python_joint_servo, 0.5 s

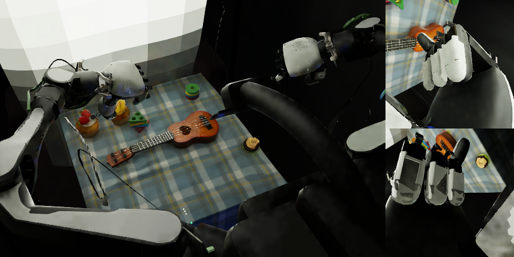R joints -27 -27 75 -90 62 -16, 414 -367 153, 1 0 -100, -45 -90 -1, 58, tips 40 116 72, 44 36 86, 26 79 3, 39 82 -12, 57 74 -22. L joints 8 -69 90 107 -51 -7, 522 95 137, 3 -6 -100, 19 -98 6, 52, tips 22 -111 82, 23 -38 89, 19 -76 14, 35 -75 4, 52 -75 -7. Camera -245 248 857, 62 -29 -73, -42 -91 0
right.servo_j([-0.465, -0.476, 1.312, -1.568, 1.084, -0.285])
right.gripper.move(0.058)
right.move_thumb(0.040, 0.116, 0.072)
right.move_index(0.044, 0.036, 0.086)
right.move_middle(0.026, 0.079, 0.003)
right.move_ring(0.039, 0.082, -0.012)
right.move_little(0.057, 0.074, -0.022)
left.servo_j([0.135, -1.203, 1.563, 1.863, -0.886, -0.118])
left.gripper.move(0.052)
left.move_thumb(0.022, -0.111, 0.082)
left.move_index(0.023, -0.038, 0.089)
left.move_middle(0.019, -0.076, 0.014)
left.move_ring(0.035, -0.075, 0.004)
left.move_little(0.052, -0.075, -0.007)

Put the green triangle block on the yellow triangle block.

right.gripper.move(0.061)
right.move_index(0.044, 0.037, 0.085)
left.servo_j([0.081, -1.000, 1.413, 1.903, -0.943, -0.154])
left.gripper.move(0.058)
